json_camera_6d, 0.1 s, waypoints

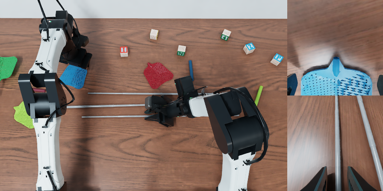R 16 74 929, -83 23 51, -1 -91 41, 25. L -267 -127 1010, 3 34 94, 95 28 -13, 90. Camera 893, -2 -41 -91
{"right": {"position": [0.016, 0.074, 0.929], "rotation": [-0.560, -0.336, -0.758, -0.007, -0.912, 0.409], "gripper": 0.025}, "left": {"position": [-0.267, -0.127, 1.010], "rotation": [0.307, -0.900, 0.310, 0.951, 0.278, -0.135], "gripper": 0.090}}

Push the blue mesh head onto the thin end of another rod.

{"right": {"position": [0.016, 0.075, 0.929], "rotation": [-0.559, -0.327, -0.762, -0.009, -0.917, 0.400], "gripper": 0.024}, "left": {"position": [-0.270, -0.125, 1.015], "rotation": [0.312, -0.897, 0.313, 0.949, 0.284, -0.134], "gripper": 0.091}}
